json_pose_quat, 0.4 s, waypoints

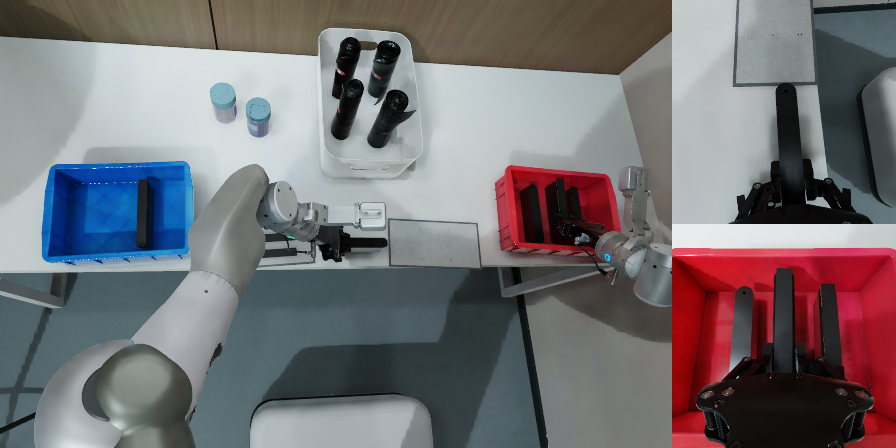R 572 -403 69, 61 -2 -79, -4 -100 -1, 21. L 522 64 40, 1 -60 -80, -100 -2 0, 21. Camera 298 210 875, 29 -15 -94, -2 -99 15
{"right": {"position": [0.572, -0.403, 0.069], "rotation": [0.003, 0.947, -0.019, 0.321], "gripper": 0.021}, "left": {"position": [0.522, 0.064, 0.040], "rotation": [0.223, 0.678, -0.663, 0.225], "gripper": 0.021}}

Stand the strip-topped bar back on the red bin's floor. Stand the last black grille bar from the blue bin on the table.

{"right": {"position": [0.571, -0.404, 0.045], "rotation": [0.005, 0.948, -0.018, 0.317], "gripper": 0.009}, "left": {"position": [0.522, 0.064, 0.039], "rotation": [0.224, 0.678, -0.663, 0.225], "gripper": 0.009}}
